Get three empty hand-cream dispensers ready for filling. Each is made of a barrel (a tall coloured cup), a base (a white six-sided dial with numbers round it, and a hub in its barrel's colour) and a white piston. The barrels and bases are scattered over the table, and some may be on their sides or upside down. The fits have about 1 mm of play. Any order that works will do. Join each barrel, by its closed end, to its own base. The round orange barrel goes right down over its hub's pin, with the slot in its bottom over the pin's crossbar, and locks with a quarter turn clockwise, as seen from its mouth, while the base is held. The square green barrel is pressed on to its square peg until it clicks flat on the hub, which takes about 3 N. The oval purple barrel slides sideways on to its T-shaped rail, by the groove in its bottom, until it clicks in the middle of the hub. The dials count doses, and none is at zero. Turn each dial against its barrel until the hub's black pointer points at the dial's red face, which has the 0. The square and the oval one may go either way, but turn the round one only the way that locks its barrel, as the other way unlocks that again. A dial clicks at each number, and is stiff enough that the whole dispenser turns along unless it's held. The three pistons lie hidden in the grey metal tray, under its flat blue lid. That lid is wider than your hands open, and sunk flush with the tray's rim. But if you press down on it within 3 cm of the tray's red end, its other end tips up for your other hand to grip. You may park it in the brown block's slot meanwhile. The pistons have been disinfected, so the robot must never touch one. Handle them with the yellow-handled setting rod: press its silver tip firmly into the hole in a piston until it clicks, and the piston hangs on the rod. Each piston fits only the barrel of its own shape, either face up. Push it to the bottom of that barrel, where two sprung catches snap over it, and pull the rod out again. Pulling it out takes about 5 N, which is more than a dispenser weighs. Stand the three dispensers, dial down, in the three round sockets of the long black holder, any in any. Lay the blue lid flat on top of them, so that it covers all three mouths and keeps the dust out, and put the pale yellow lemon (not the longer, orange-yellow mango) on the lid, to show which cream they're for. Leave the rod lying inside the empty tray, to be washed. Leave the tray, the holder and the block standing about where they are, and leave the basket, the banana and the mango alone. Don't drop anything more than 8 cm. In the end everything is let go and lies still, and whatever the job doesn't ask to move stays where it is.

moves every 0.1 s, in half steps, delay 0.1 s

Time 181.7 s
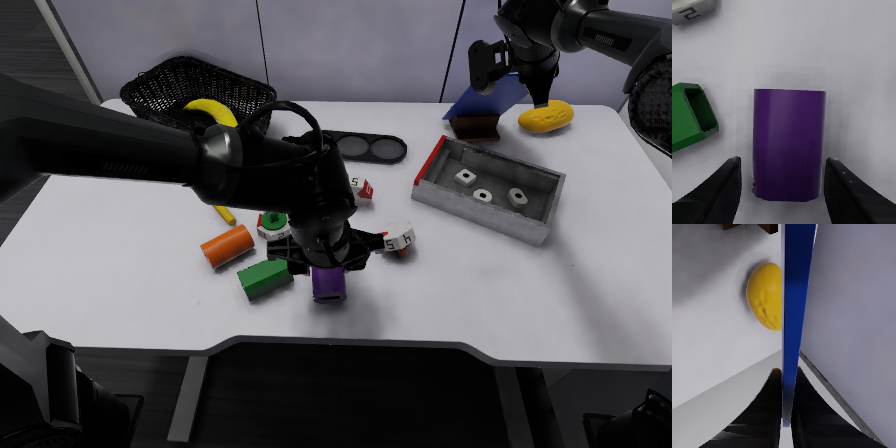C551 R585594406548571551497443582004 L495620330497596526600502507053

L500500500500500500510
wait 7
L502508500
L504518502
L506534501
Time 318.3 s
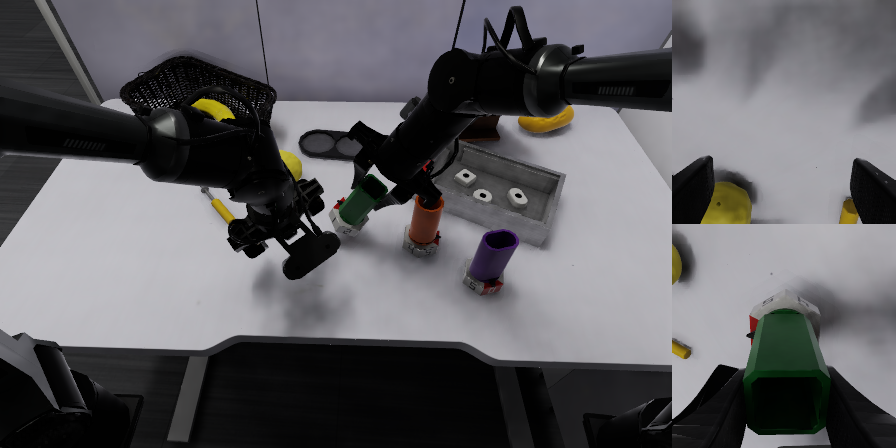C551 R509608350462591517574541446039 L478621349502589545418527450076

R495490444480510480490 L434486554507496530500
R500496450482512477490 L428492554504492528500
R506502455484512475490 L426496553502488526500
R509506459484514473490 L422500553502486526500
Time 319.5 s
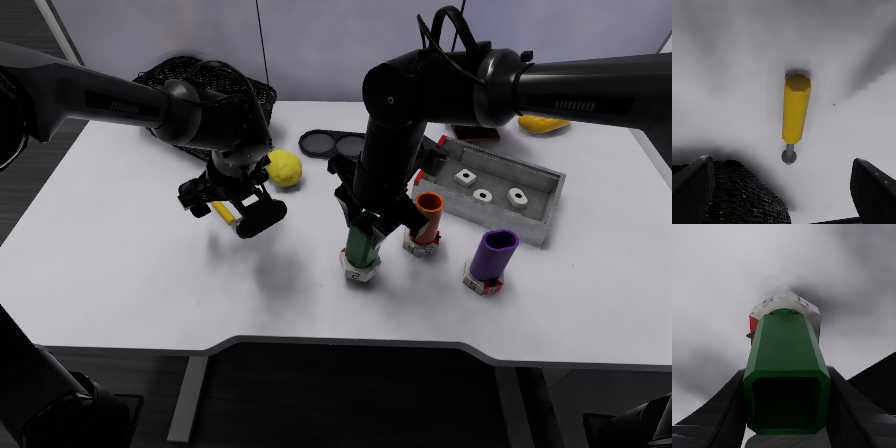C551 R508609334491600503570508429039 L451621366468583545421503438076

R511522491495504484490 L481498510499496508500
R512518495497502488490 L487498507499498506500
R512518497497502490490 L490498505
R510522499497502490490 L494498504
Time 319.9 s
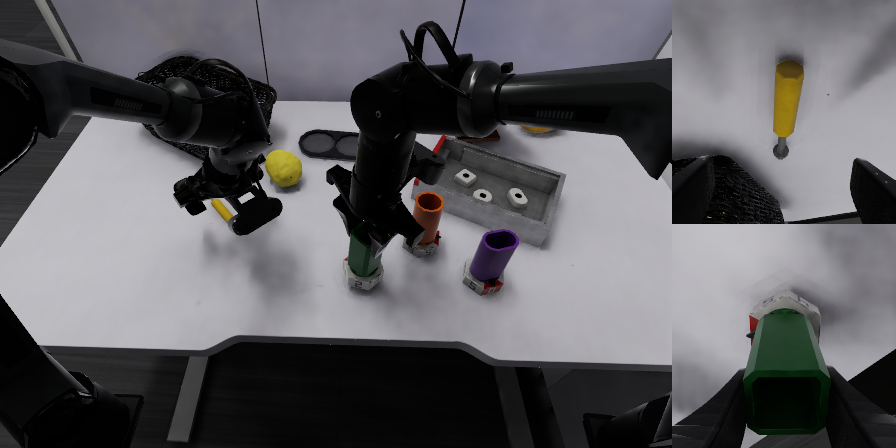C551 R509612333495600501568504427039 L449621367465583544423501437076

R510526497497502490490 L494498503
R512524497497500490490 L494498503
R512522497497500492490 L496498502
R512520497497500492490 L496498502
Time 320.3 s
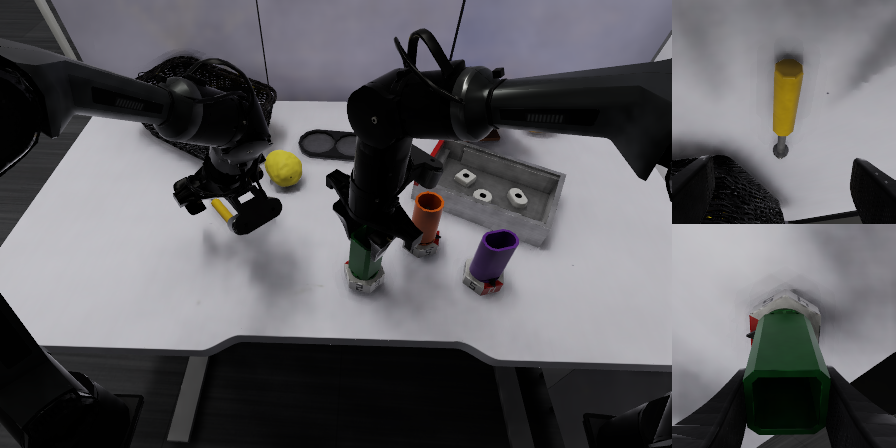C551 R509614332497600500568502427039 L449621367465583544423501437076

R512516497497500492490
R512514497497500492490
R512512497497500492490
R512512497497500492490
R512512499497500492490
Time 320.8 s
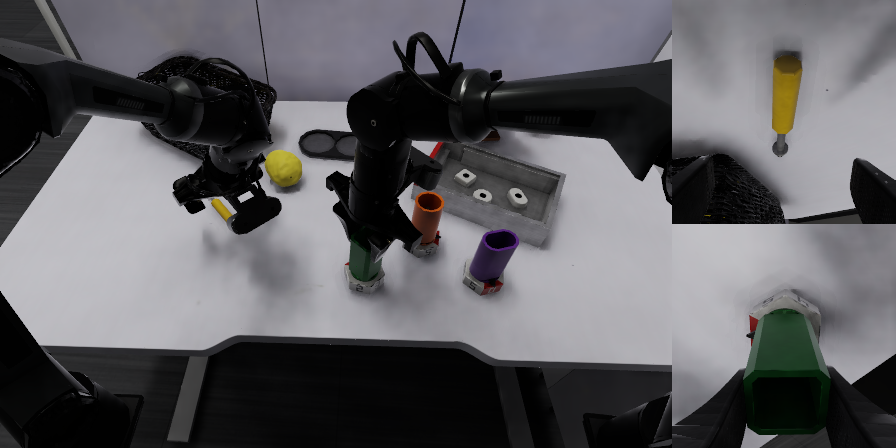C551 R509615332497600500568502427039 L448621368464583544422500437076

R510510497
R506506497
R506504497
R506504497
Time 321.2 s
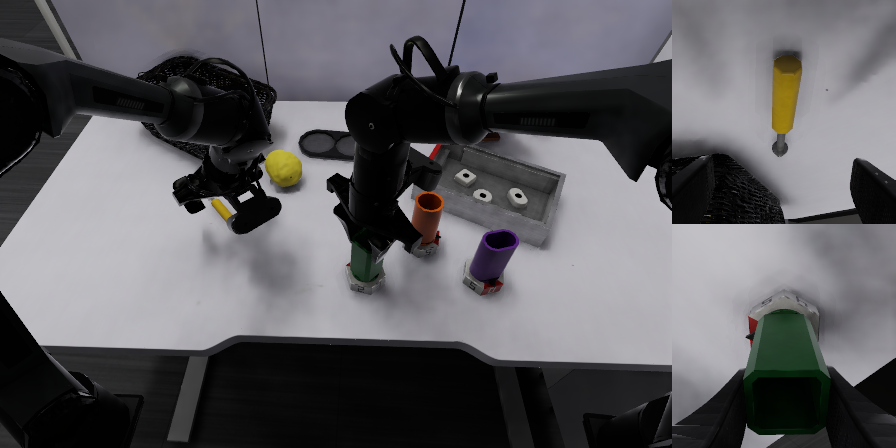C551 R509615333499600500568501427039 L448621368464583544422500437076

R504504498
R504504498
R504504498
R504504498
R502504498
R502504498
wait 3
L498508502500500500462
L495516506500502500462
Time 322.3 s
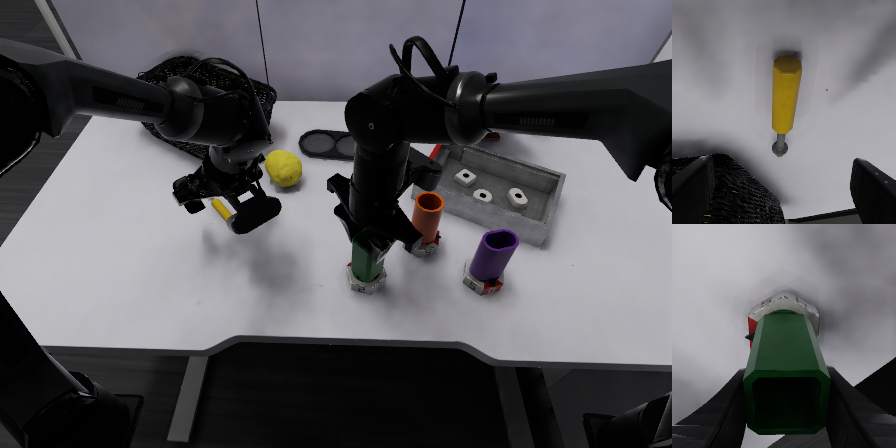C551 R510615333499600500568501427039 L448621368464582544422500437069

L491532513500502500477
L491542515
L491542511
L493540507
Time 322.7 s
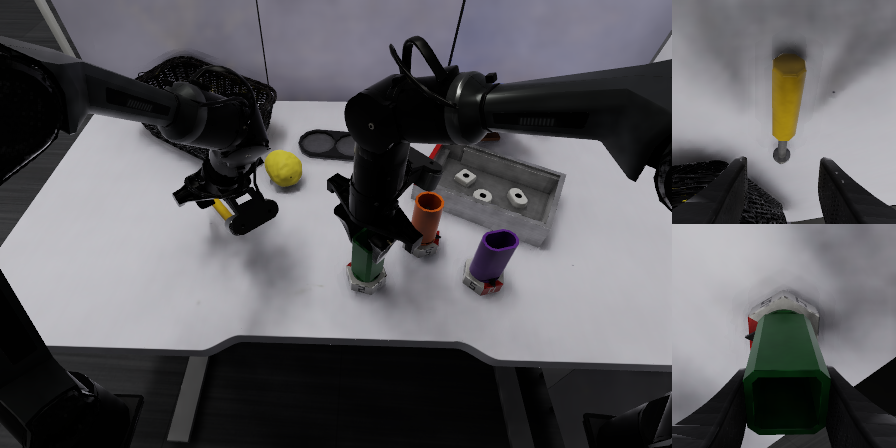C551 R510615333499600500568501427039 L446626371464582544422499438039

L494534504
L496530502
L496526500
L496524500
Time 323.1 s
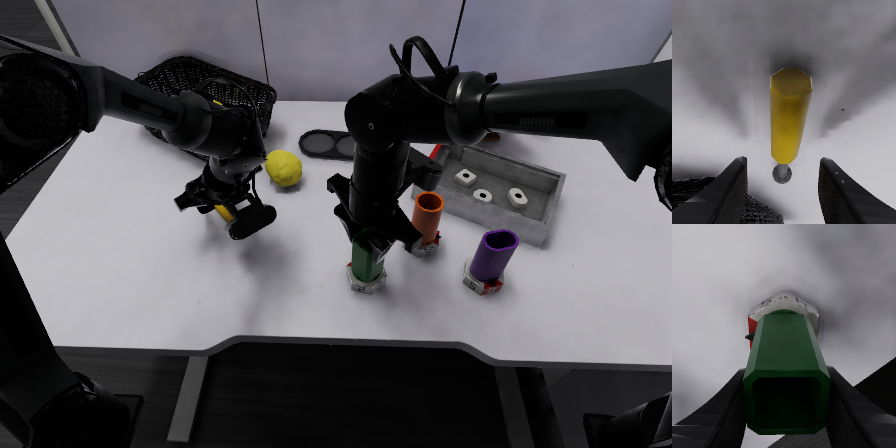C551 R510615333499600500568501427039 L445629372464582544422499438039

L498518498
L498520498
L498520498
L500520498
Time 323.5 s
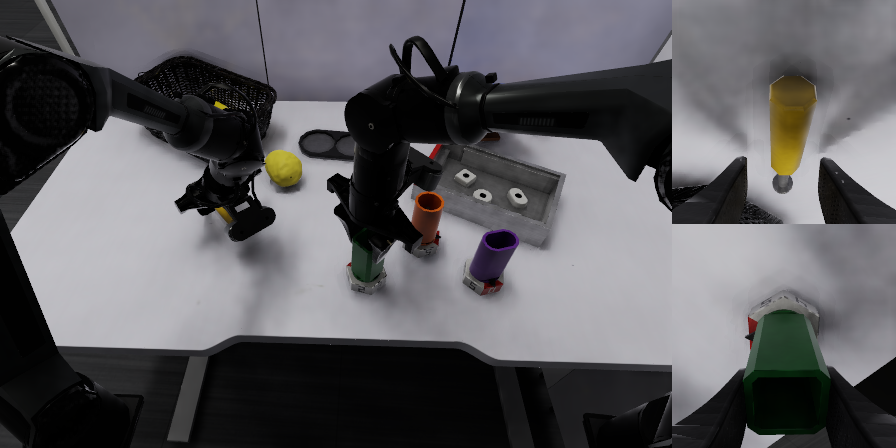C551 R510615333499600500568501427039 L444632373464582545422499438039

L500516496
L501512494
L501508494
L501508494
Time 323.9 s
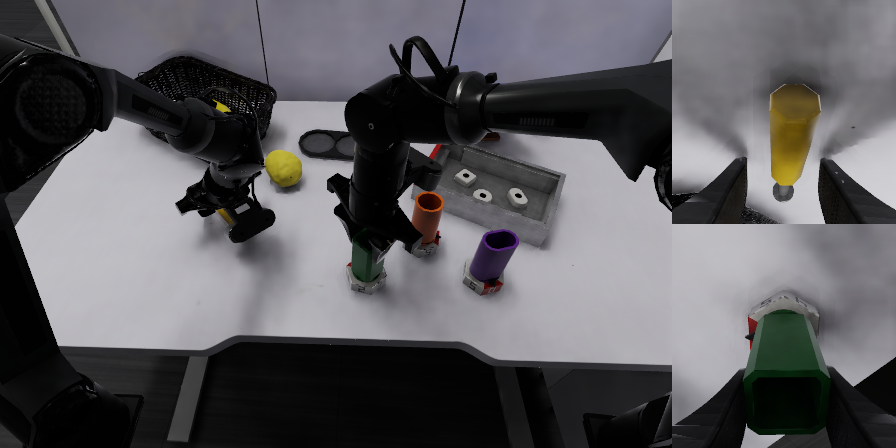C551 R510615333499600500568501427039 L444633373464582545422499438039

L501508494
L501508492
L499506494
L500504496
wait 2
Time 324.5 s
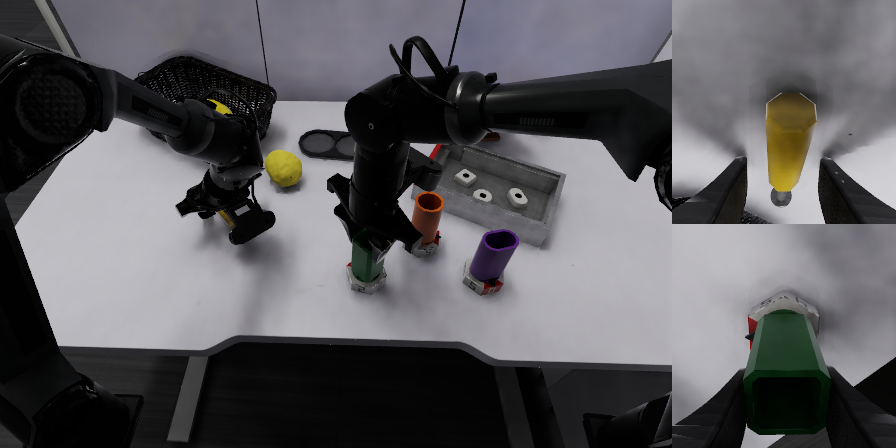C551 R510615333499600500568501427039 L444633373464582544422500438039

hold
R502502500500500500518 L500502498500502498461
R502502500500500500518 L500502498500502498461
R502502500500500500515 L498502496500500500477
R496492502 L500502498500500500485
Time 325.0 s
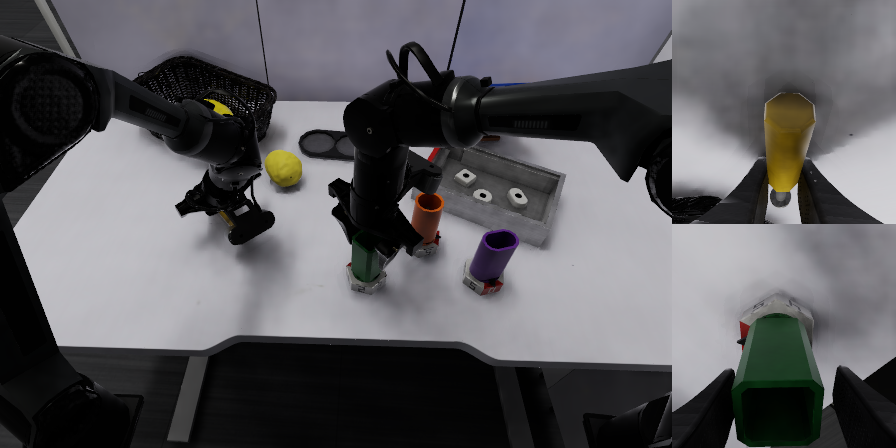C551 R511617332501600498568498427055 L444633373465582545421500438016

R493486507504500506500 L500502498500500500485
R493488507504500506500 L500502498500500500485
R495488506504500506500
R494490504
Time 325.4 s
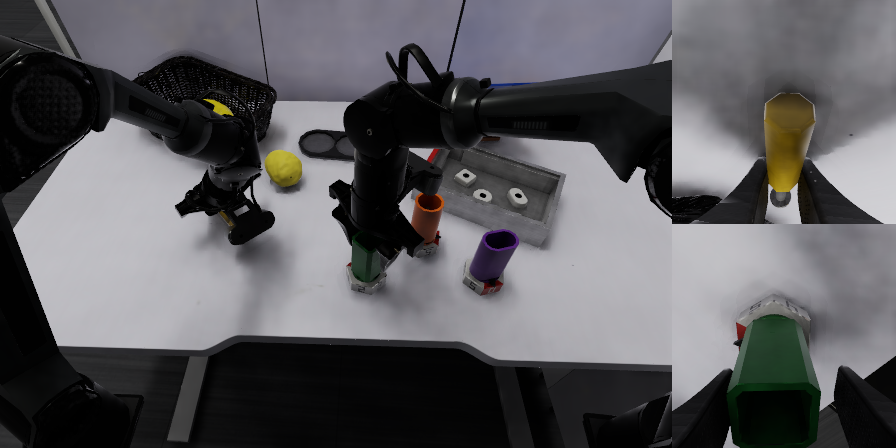C551 R511617332501600499568498427055 L444633373465582545421501438016

R494494503
R496490502
R498482500
R498464504504498504500
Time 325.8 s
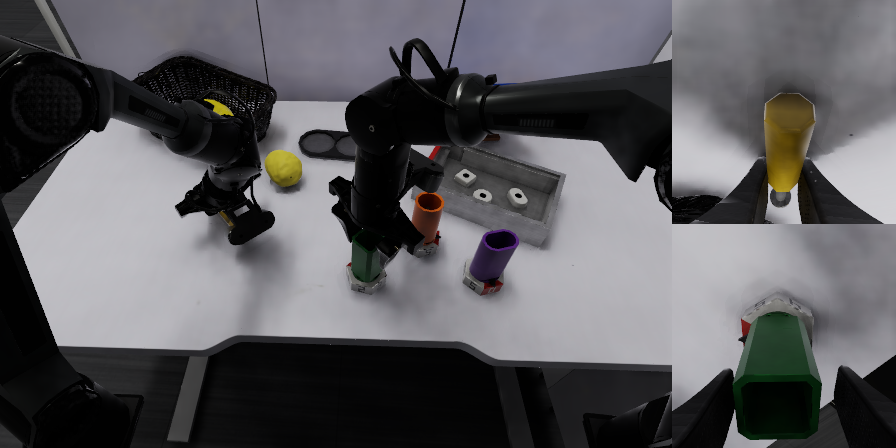C551 R510616332500600500568500427055 L444633373465582545421501438016

R499450506507498507500
R499442510513490511500
R499444514517482515500
R502456520523474514500
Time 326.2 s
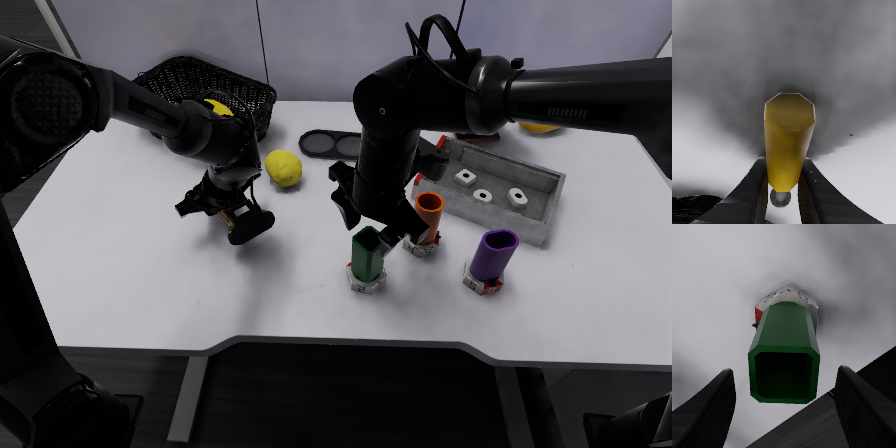C551 R510608332495600504570507429055 L444633373465582545421501438016

R504470526527468514500
R505478530529466512500
R505480530531464511500
R505478530531464509500
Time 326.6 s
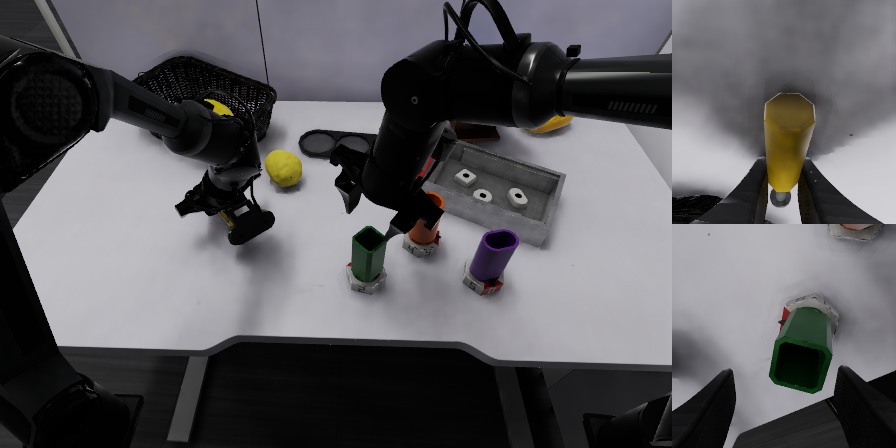C551 R510603336484597518581523446055 L444633373465582545421501438016

R504476528533462509500
R504472528535464507500
R504472526537464507500
R506472526537466505500 L498492498
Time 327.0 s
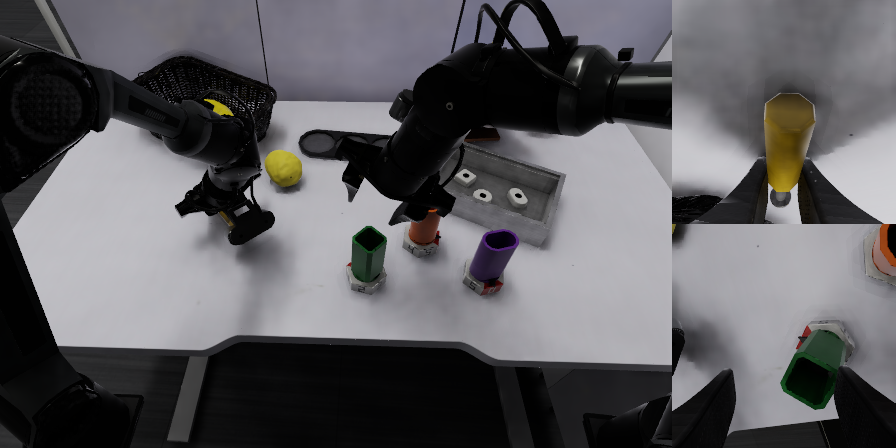C551 R511599339474592530588535468055 L444633373465582545421501438016

R506474526536466503500 L498482500
R508478523536466501500 L498460496502498498490
R508484523538464499500 L496438494506500496490
R508490521538464495500 L493416487513500487490
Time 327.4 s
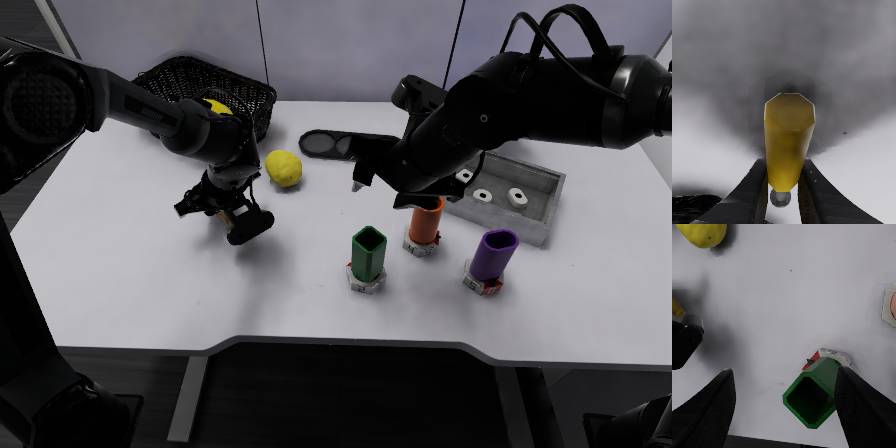C551 R512596342467586540591540489055 L445632372466583545421501438016

R508492519538466493500 L488406479519502482490
R503494516528476496500 L491428485515500485490
R505494516528476496500 L507438483518506480490
R507494515530474493500 L520440478524510474490
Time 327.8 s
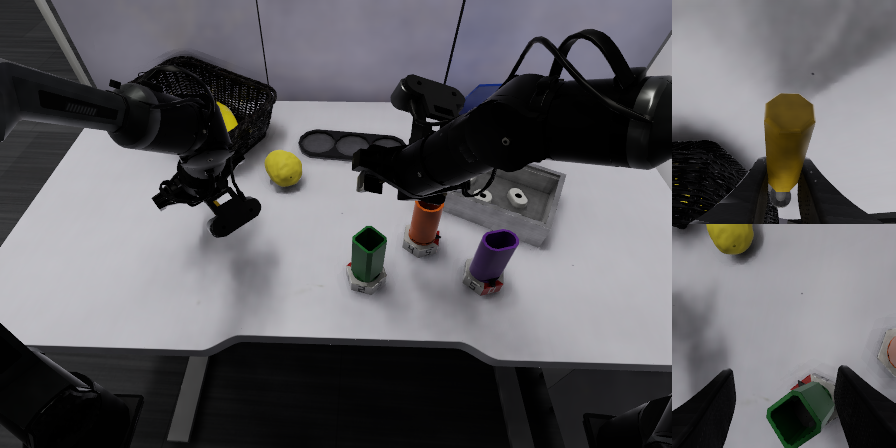C551 R513595344462579547592537512055 L442620368472582550422511439016

R509494515533470491500 L548444480526518470490
R507494513535470491500 L573450490523522468490
R505492512528478494500 L568460500518520476490
R505492510526480494500 L577466505514522481490
